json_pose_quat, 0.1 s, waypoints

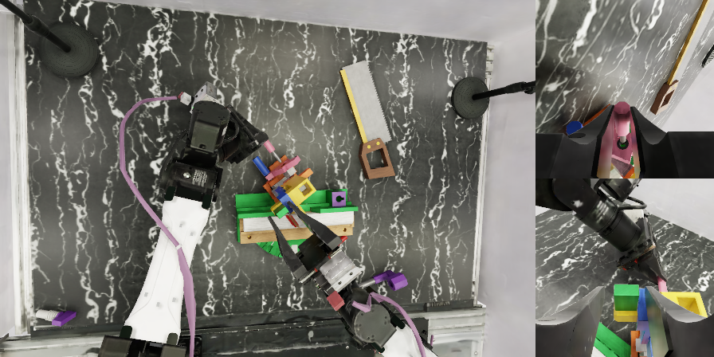R 360 55 203, 78 63 0, 63 -78 4, 40. L 507 81 65, 44 -56 -70, 45 -54 71, 13. Camera 458 179 723, -6 -18 -98, 2 -98 18
{"right": {"position": [0.360, 0.055, 0.203], "rotation": [0.222, -0.662, -0.249, -0.671], "gripper": 0.040}, "left": {"position": [0.507, 0.081, 0.065], "rotation": [0.366, 0.869, 0.309, 0.124], "gripper": 0.013}}

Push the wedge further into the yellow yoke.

{"right": {"position": [0.360, 0.055, 0.204], "rotation": [0.222, -0.661, -0.247, -0.673], "gripper": 0.019}, "left": {"rotation": [0.366, 0.868, 0.312, 0.124], "gripper": 0.000}}
